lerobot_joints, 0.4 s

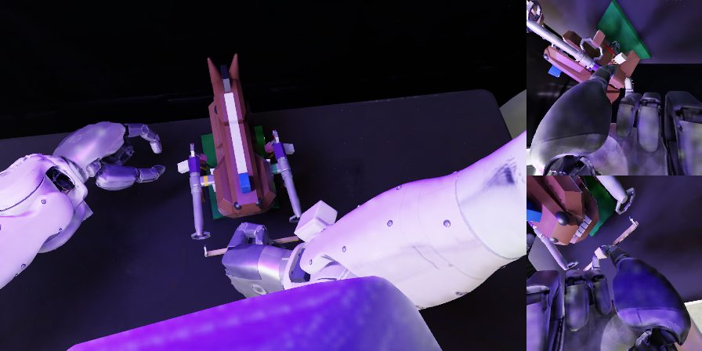R joints 130 -7 -63 121 -138 -3 -29, 363 3 135, 71 4 -70, 4 -100 -1, 13, tips -45 -81 192, -43 -105 197, -27 -77 97, -7 -80 92, 12 -87 82. L joints 85 -54 -15 86 -69 -11 1, 529 145 145, 7 -63 -77, 99 10 0, 26, tips -47 74 189, -45 113 194, -27 81 96, -7 82 90, 12 88 79. Camera 173 13 798, 42 -6 -91, -13 -99 0
{"right_j1.pos": 130.3, "right_j2.pos": -7.3, "right_j3.pos": -62.7, "right_j4.pos": 121.2, "right_j5.pos": -138.3, "right_j6.pos": -2.8, "right_j7.pos": -29.0, "right_grip.pos": 14, "right_thumb_x.pos": -44.6, "right_thumb_y.pos": -81.0, "right_thumb_z.pos": 191.8, "right_index_x.pos": -43.0, "right_index_y.pos": -105.4, "right_index_z.pos": 196.6, "right_middle_x.pos": -27.4, "right_middle_y.pos": -77.1, "right_middle_z.pos": 97.1, "right_ring_x.pos": -7.3, "right_ring_y.pos": -79.7, "right_ring_z.pos": 92.2, "right_little_x.pos": 11.9, "right_little_y.pos": -86.8, "right_little_z.pos": 81.8, "left_j1.pos": 84.8, "left_j2.pos": -53.6, "left_j3.pos": -14.5, "left_j4.pos": 86.0, "left_j5.pos": -68.9, "left_j6.pos": -11.5, "left_j7.pos": 0.6, "left_grip.pos": 28, "left_thumb_x.pos": -46.6, "left_thumb_y.pos": 74.0, "left_thumb_z.pos": 188.7, "left_index_x.pos": -44.6, "left_index_y.pos": 112.9, "left_index_z.pos": 194.0, "left_middle_x.pos": -26.7, "left_middle_y.pos": 80.8, "left_middle_z.pos": 96.2, "left_ring_x.pos": -7.1, "left_ring_y.pos": 82.0, "left_ring_z.pos": 89.5, "left_little_x.pos": 12.1, "left_little_y.pos": 88.2, "left_little_z.pos": 79.0}

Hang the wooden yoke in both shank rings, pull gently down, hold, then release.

{"right_j1.pos": 129.9, "right_j2.pos": -7.8, "right_j3.pos": -63.2, "right_j4.pos": 119.5, "right_j5.pos": -139.2, "right_j6.pos": -5.1, "right_j7.pos": -28.3, "right_grip.pos": 0, "right_thumb_x.pos": -44.7, "right_thumb_y.pos": -81.0, "right_thumb_z.pos": 191.8, "right_index_x.pos": -43.0, "right_index_y.pos": -105.4, "right_index_z.pos": 196.6, "right_middle_x.pos": -27.4, "right_middle_y.pos": -77.1, "right_middle_z.pos": 97.1, "right_ring_x.pos": -7.2, "right_ring_y.pos": -79.7, "right_ring_z.pos": 92.2, "right_little_x.pos": 11.9, "right_little_y.pos": -86.8, "right_little_z.pos": 81.8, "left_j1.pos": 84.8, "left_j2.pos": -53.6, "left_j3.pos": -14.5, "left_j4.pos": 86.0, "left_j5.pos": -68.9, "left_j6.pos": -11.5, "left_j7.pos": 0.6, "left_grip.pos": 30, "left_thumb_x.pos": -46.4, "left_thumb_y.pos": 74.8, "left_thumb_z.pos": 188.5, "left_index_x.pos": -44.6, "left_index_y.pos": 112.8, "left_index_z.pos": 194.0, "left_middle_x.pos": -26.6, "left_middle_y.pos": 80.8, "left_middle_z.pos": 96.3, "left_ring_x.pos": -7.1, "left_ring_y.pos": 82.0, "left_ring_z.pos": 89.5, "left_little_x.pos": 12.1, "left_little_y.pos": 88.2, "left_little_z.pos": 79.0}
